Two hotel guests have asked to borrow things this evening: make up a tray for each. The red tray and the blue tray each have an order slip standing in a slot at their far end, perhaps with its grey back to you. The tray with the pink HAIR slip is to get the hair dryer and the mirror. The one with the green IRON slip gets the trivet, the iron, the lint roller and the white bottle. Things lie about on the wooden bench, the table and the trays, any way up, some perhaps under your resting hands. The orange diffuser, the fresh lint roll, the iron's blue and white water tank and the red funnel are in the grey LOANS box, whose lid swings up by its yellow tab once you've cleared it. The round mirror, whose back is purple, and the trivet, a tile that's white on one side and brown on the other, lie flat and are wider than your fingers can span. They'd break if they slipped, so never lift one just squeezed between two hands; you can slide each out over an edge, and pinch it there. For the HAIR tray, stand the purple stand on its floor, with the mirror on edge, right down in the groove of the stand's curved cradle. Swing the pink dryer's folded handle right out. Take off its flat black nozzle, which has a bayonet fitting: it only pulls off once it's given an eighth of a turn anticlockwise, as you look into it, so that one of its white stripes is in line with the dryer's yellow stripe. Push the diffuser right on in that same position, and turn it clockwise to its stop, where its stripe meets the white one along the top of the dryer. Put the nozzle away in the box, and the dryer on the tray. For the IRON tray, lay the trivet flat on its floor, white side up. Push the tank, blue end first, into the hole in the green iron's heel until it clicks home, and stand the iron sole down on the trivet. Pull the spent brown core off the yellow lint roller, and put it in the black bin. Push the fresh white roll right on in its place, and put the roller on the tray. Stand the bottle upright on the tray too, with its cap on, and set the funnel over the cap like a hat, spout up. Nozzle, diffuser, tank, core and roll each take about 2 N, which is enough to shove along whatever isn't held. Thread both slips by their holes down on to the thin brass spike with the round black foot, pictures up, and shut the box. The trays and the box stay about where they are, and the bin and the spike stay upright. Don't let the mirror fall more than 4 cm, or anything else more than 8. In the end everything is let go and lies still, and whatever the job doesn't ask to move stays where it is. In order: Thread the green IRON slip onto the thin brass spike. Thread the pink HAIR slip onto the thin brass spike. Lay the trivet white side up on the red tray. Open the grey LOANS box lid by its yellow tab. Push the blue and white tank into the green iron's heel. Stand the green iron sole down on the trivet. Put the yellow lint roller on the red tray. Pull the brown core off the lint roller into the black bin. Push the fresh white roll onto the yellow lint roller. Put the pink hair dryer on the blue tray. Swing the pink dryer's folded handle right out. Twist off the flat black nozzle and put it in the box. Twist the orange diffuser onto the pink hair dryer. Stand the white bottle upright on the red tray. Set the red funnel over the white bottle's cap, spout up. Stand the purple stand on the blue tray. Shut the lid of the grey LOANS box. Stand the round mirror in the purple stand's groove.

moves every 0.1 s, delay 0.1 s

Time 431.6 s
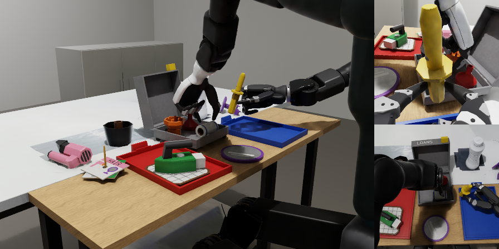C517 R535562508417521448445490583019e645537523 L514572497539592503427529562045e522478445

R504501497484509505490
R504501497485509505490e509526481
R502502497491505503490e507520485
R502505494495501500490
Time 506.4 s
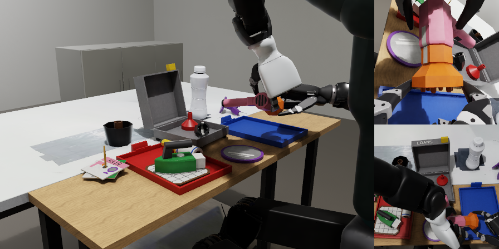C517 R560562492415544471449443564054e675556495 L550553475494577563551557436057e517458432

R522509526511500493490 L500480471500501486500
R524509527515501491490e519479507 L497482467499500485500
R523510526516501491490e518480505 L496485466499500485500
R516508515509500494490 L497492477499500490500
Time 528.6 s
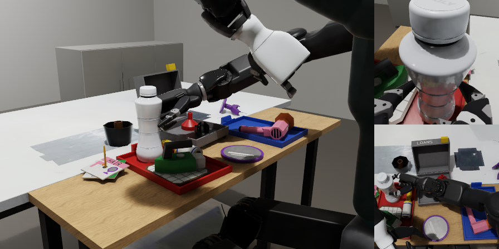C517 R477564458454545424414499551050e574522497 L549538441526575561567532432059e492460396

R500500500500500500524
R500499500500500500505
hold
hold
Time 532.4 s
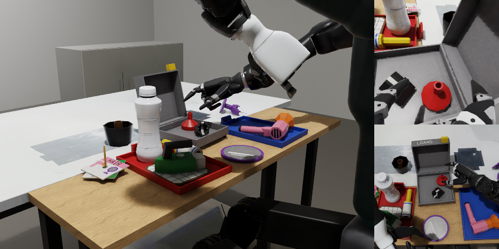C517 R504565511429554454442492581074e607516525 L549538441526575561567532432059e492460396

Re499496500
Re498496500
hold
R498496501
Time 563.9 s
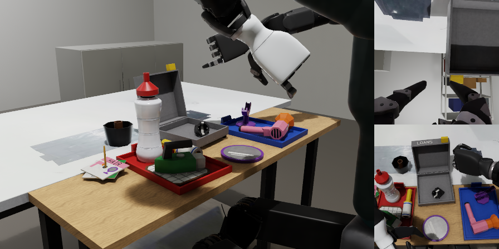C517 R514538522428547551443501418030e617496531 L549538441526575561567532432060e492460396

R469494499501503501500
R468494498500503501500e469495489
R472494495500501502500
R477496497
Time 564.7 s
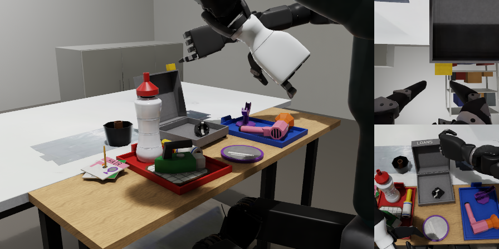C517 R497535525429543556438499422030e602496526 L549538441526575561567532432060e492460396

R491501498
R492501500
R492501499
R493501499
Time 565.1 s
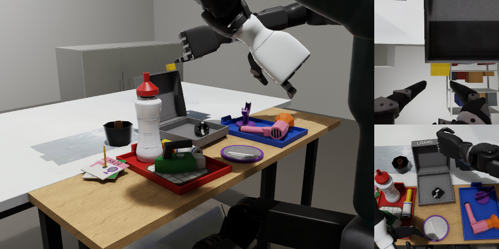C517 R494535526429543556437499422030e599496524 L549538441526575561567532432060e492460396

R496501498
R499500497
R500500497
R500500498
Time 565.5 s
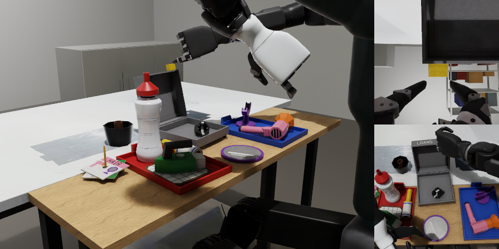C517 R493535526429543556437499422030e598497524 L549538441526575561567532432060e492460396

hold
hold
hold
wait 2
R496504502500501500518
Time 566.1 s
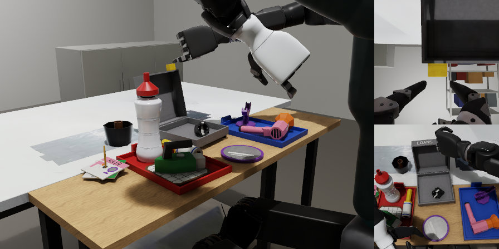C517 R493535525430543556437499422030e598496523 L549538441526575561567532432060e492460396

R493508504500501500518
R495507502500500500510
R495506502
R494506504
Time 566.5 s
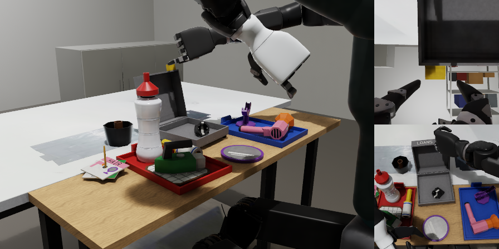C517 R490536526430544556437499422046e596497522 L549538441526575561567532432060e492460396

R494507505
R496507503
R496507504
R495506505
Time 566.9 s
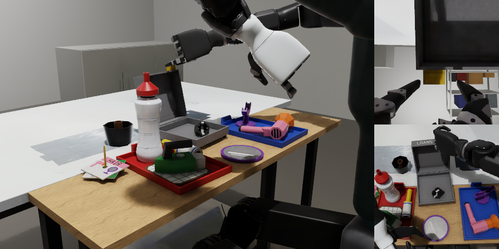C517 R488538527430544556437499422046e594498521 L549538441526575561567532432060e492460396

R495506505
R497505503
R499503501
R500502501
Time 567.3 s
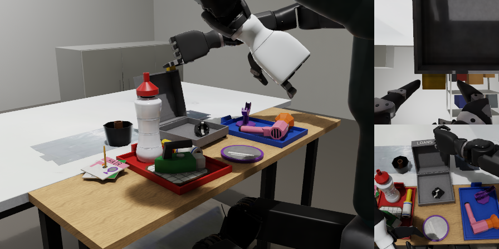C517 R487539528430544556437499422046e593499520 L549538441526575561567532432060e492460396

R501502501
R501502501
R501502501
hold
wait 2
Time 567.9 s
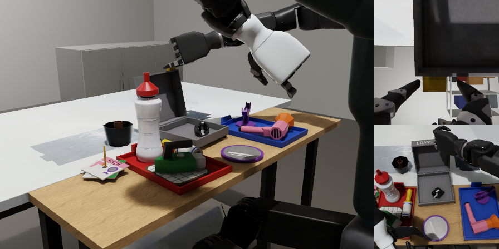C517 R487539529430544556437499422046e593499520 L549538441526575561567532432060e492460396

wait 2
R500500501500500500495
R500500500500500500495
R500500500500500500495
R500500500500500500495
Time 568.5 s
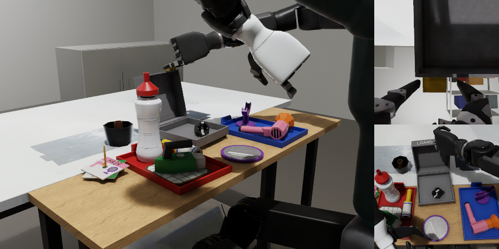C517 R487540529430544556437499422045e593500520 L549538441526575561567532432060e492460396

R500500500500500500495
R500500500500500500495
R500500500500500500495
R500500500500500501495
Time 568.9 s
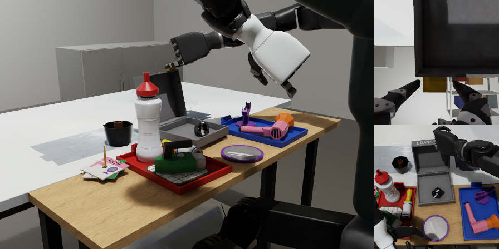C517 R487540529430544556437499422038e593500520 L549538441526575561567532432060e492460396

R500500500500500500495
R500500500500500500495
R499499500500500500495
R499499500500500500495
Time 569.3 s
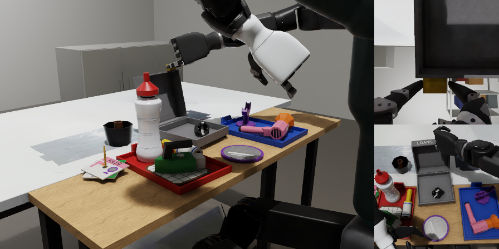C517 R487540529430543556437499422028e593500520 L549538441526575561567532432060e492460396

R500499499500500500495
R500499499500500500495
R500499500500500500495
R500500500500500500495
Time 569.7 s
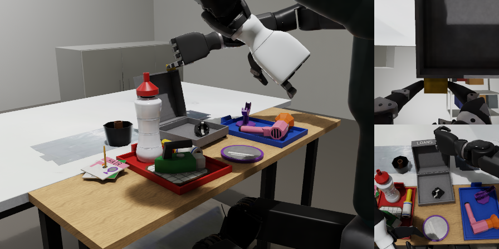C517 R487540529430543557437499422027e593500520 L549538441526575561567532432060e492460396

R500500500500500500509
hold
hold
hold
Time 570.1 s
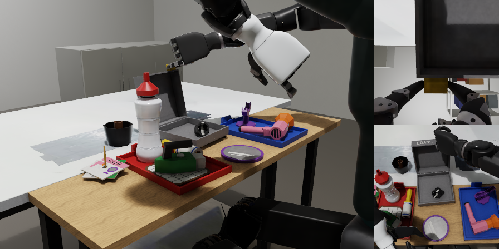C517 R487540529430543557437499422027e593500521 L549538441526575561567532432060e492460396

R507500494499500499500
R515499488498500498500
R523499479496499496500
R528499475495498495500
R531502473495498495500
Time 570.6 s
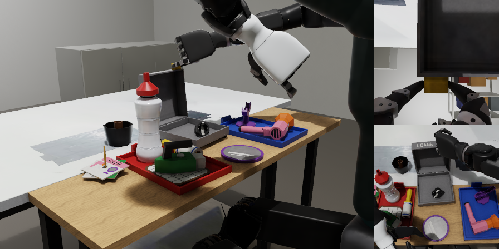C517 R493538525432546557436499423027e597498523 L549538441526575561567532432060e492460396

R532504474495498495500
R523504480496498496500
R523509480496499495500e510493505
R527513477495499494500e511494505
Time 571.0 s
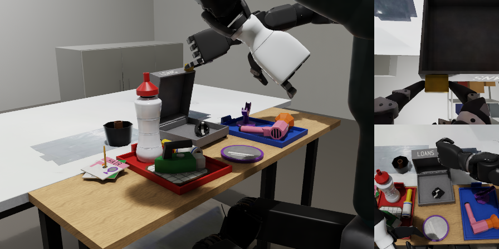C517 R503539517434552555436499423028e603495526 L549538441526575561567532432060e492460396

R522511480496498495500
R522515481496498495500
R526520478495499495500
R521518480495499495500
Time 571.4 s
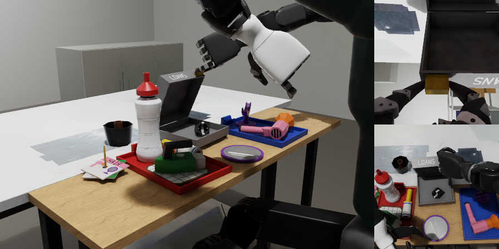C517 R510542511437556553436500423028e606494527 L549538441526575561567532432060e492460396

R521523481495499495500
R524528479495499494500
R521526482495498494500
R521531482495498493509
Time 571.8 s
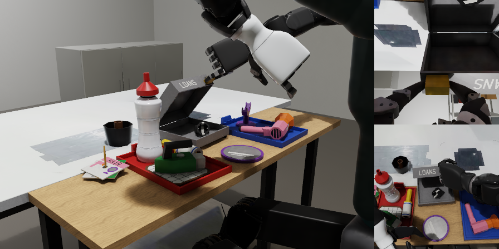C517 R517547506439561551436499423028e609497528 L549538441526575561567532432060e492460396

R523537480494499493500
R520534483495499493500
R518537485495499493500
R517539485495500493500
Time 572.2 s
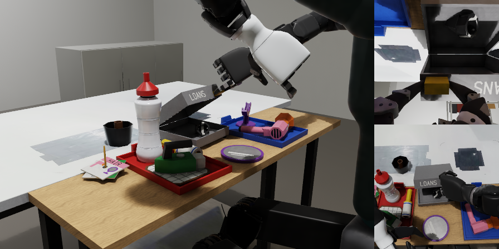C517 R523555500441566547437499423028e610501529 L549538441526575561567532432060e492460396

R515535487495500494500
R511534490496500495500e502524498
R509531492496500495500
R508529493496500495495
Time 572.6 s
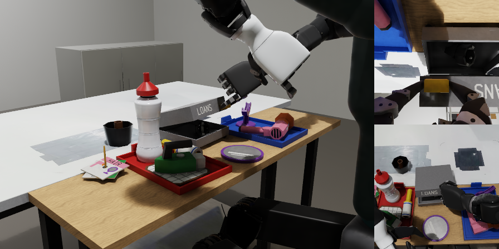C517 R527565497445571544437499422028e611507528 L549538441526575561567532432060e492460396

R505524495497500496495
R504521496498500497495
R503518497498500498509
R502515498
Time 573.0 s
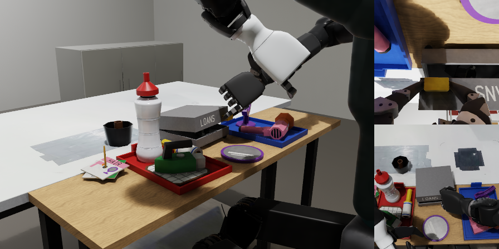C517 R529572496448574542437499422028e611512528 L549538441526575561567532432060e492460396

R502513498
R502512498499500498500
R502512498
R501511499
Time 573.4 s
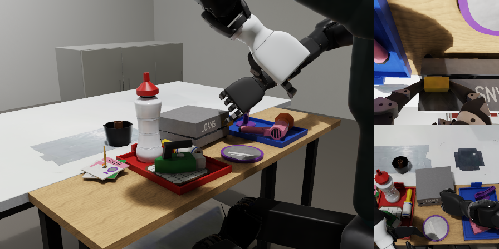C517 R529576495449575541437499422028e611514527 L549538441526575561567532432060e492460396

R501510499
R501508499
R501506499
R501506499
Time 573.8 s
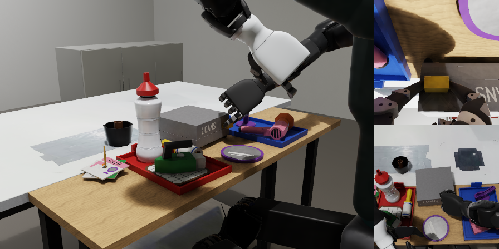C517 R529577495449576541437499422027e611515527 L549538441526575561567532432060e492460396

R501506499
R501506499
R501506499
R501506499
R501506499
R501504499499500499524
R500502500500500500524
R500501500500500500510
hold
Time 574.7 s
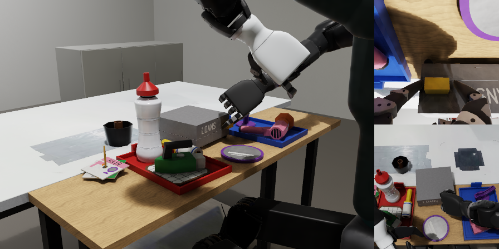C517 R529578495449576541437499422039e611515527 L549538441526575561567532432060e492460396

R506497492
R512493484
R513493477493502498500
R511495474487505495500
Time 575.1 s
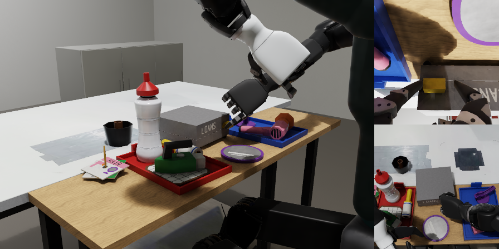C517 R532577491450577540437499423039e611515527 L549538441526575561567532432060e492460396

R506497478485506495500
R502499481485506495500
R501502482484507494500
R499502483484507494500
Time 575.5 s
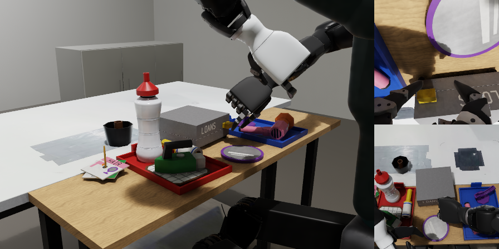C517 R535576483460588527429490430039e611516526 L549538441526575561567532432060e492460396

R498503485485507495500e501517495
R498504486485507495500e501519495
R500508484484507493500
R500510485485507493500
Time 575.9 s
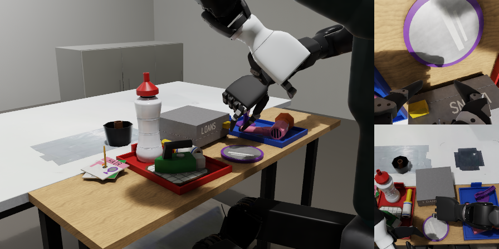C517 R534576477469595511421481441039e610521525 L549538441526575561567532432060e492460396

R498508486485506494500
R498507487486506495500
R498506491491505496500
R499506492493503497500
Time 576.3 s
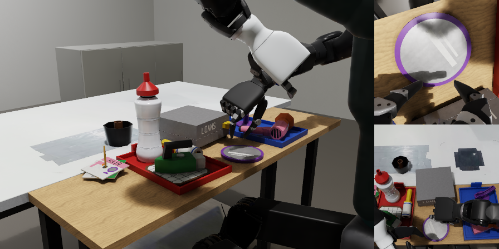C517 R534578472477597495415478452039e610525523 L549538441526575561567532432060e492460396

R498506493493503498500
R498506493493503498500
R499507492493503497500
R498506493493503497500
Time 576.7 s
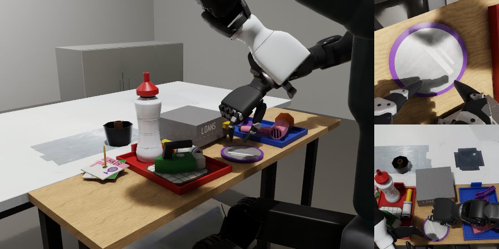C517 R534580470480597487413477457039e610528522 L549538441526575561567532432060e492460396

R499504495496502498500
R500502497e501508496
R500501498e502507497
R500502498
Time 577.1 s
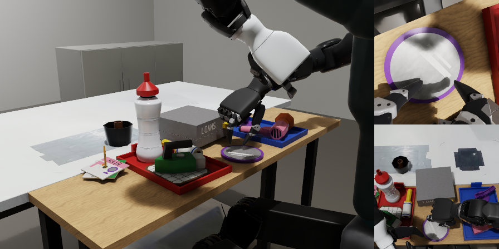C517 R533581468482597483411476461039e610531521 L549538441526575561567532432060e492460396

R501502498
hold
hold
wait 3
R500503500500500500460
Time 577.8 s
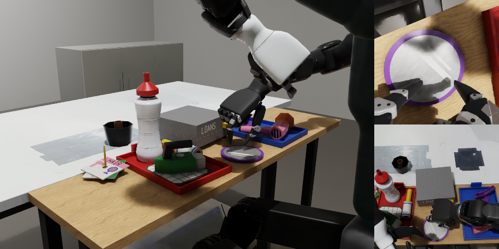C517 R533581468482597482411476461039e610532521 L549538441526575561567532432060e492460396

R500506500500500500460
R500507500499500500487
R500507500
R500507500
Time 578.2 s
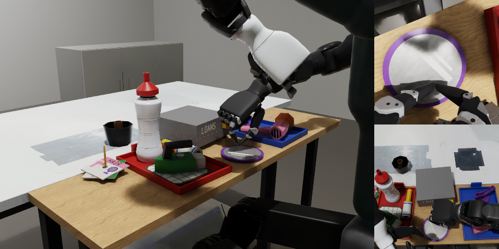C517 R533583468482597482411476461000e610533520 L549538441526575561567532432060e492460396

R500507499
R500506499
R500506499
R500506499
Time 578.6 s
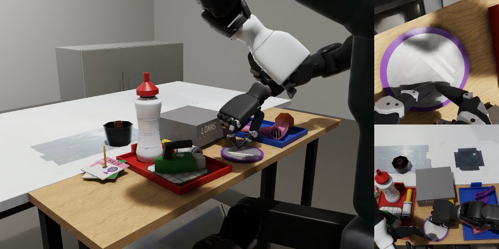C517 R533585468482597482411476461000e611534520 L549538441526575561567532432060e492460396

R501506499
R501505499
R500505499
R500500500
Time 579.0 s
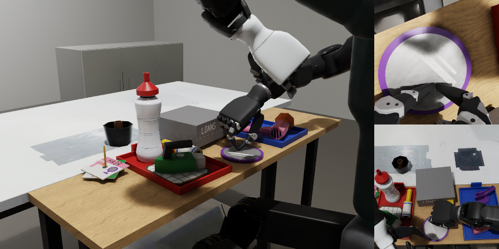C517 R533586468481597482411475461000e611535519 L549538441526575561567532432060e492460396

R500500500
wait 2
R500503500
R500505500
R505505496
R510504492
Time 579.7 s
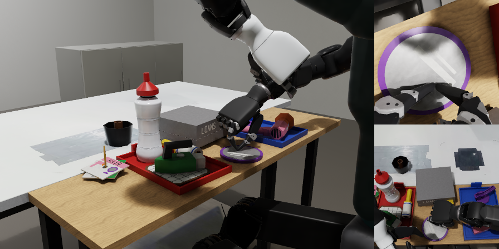C517 R532586468480596482412475461000e611535519 L549538441526575561567532432060e492460396

R514505489
R517505488
R516505489
R515505491
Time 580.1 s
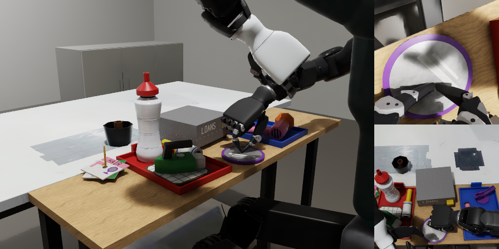C517 R535586464480596482412474461000e612537519 L549538441526575561567532432060e492460396

R513505493e510511497
R510505496e509511496
R509505495
R510505494
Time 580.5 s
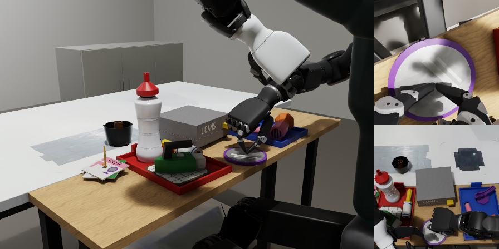C517 R538586463479596482412474461000e614539518 L549538441526575561567532432060e492460396

R511505494
R511505494
R509505495e507509497
R507505497e506508497
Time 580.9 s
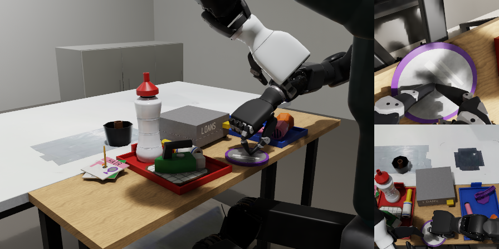C517 R540586461480596482412474461000e615541517 L549538441526575561567532432060e492460396

R505505498
R505505498
R505505498
R504504498
R504504499
R504504499
R504506499
R505507498
R508507495
R511507493
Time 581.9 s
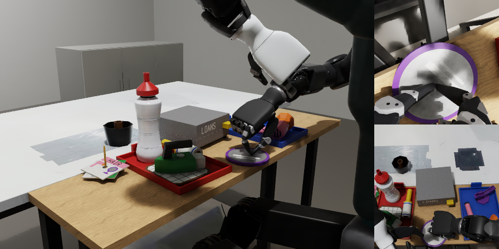C517 R540586461479596482412473461000e617542517 L549538441526575561567532432060e492460396

R513507492e510513493
R514507492e511515492
R513507492
R513507491
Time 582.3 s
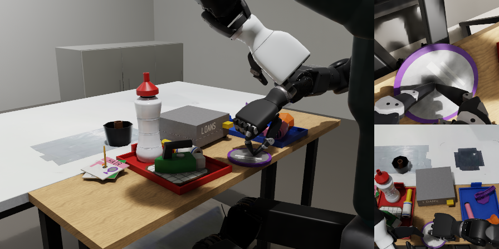C517 R542586459478596483412473462000e619545515 L549538441526575561567532432060e492460396

R513507492
R512507493
R510507495e508510494
R508507497e507509495
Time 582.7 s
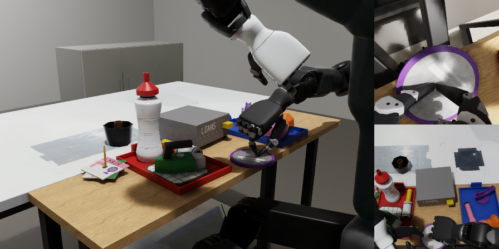C517 R544586457478596483412473461000e620547514 L549538441526575561567532432060e492460396

R507507497
R507507497
R507507497
R507507497
R507507497
R507507497
R504502498500500499500
R501497499500500500500
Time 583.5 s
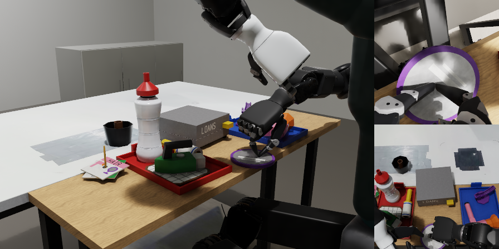C517 R544586457478596482412473462000e621548513 L549538441526575561567532432060e492460396

R502491499
R501484500
R506475498492502504500e517506499
R511469497485504508500e534512497
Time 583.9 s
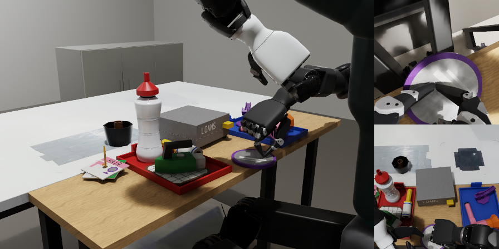C517 R547584456480596480412473461000e622549513 L549538441526575561567532432060e492460396

R519478497482505506500
R521486498481505504500
R518489500481506504500
R517491501482507503500
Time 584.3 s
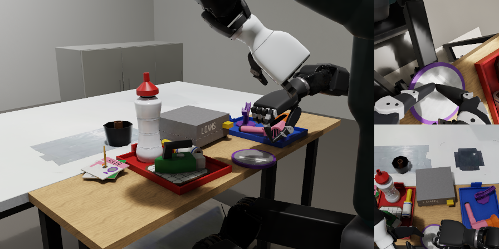C517 R552574453470586458413457474000e635552512 L549538441526575561567532432060e492460396

R516494500482508502500
R515494500481508501500
R515496500481508500500
R513498501482508500500
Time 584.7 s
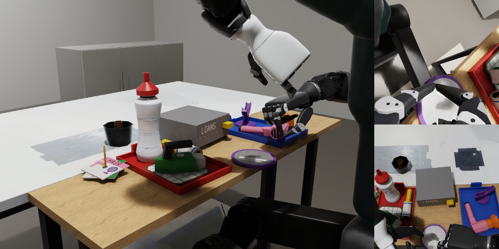C517 R557570451463571440414450494000e648556508 L549538441526575561567532432060e492460396

R512500501482508499500
R511500501482509498500
R510501502482509497500e525510478
R509501501481508497500
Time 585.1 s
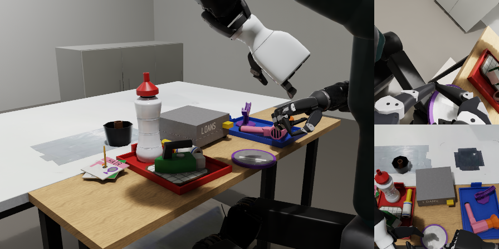C517 R562569450458555428413452515000e658559501 L549538441526575561567532432060e492460396

R508502501481509496500
R507502500482509496500
R506501501482509496500
R506501501482509496500
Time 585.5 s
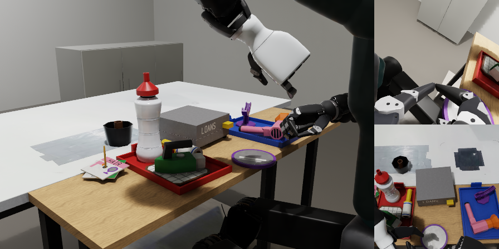C517 R565569449453537420413464535000e666561494 L549538441526575561567532432060e492460396

R505502501482509495500
R505503501482508494500
R504503502483508494500
R504503502483509494500
